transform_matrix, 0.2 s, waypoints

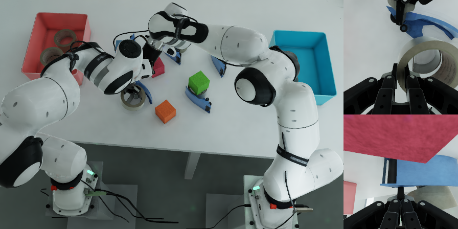R 397 195 72, -55 49 -67, -66 -75 0, 0. L 320 225 101, 9 19 -98, -40 -89 -21, 13. Camera -246 -4 1195, 40 2 -92, 8 -100 1
right matrix: 0.503 -0.663 -0.555 0.397 -0.443 -0.749 0.492 0.195 -0.742 -0.002 -0.671 0.072; gripper: 0.000
left matrix: 0.910 -0.404 0.094 0.320 -0.414 -0.890 0.192 0.225 0.006 -0.214 -0.977 0.101; gripper: 0.013

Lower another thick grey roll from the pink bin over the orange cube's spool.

right matrix: 0.503 -0.662 -0.555 0.399 -0.448 -0.749 0.488 0.198 -0.739 0.003 -0.674 0.064
left matrix: 0.910 -0.406 0.083 0.328 -0.415 -0.890 0.191 0.227 -0.004 -0.208 -0.978 0.089; gripper: 0.000
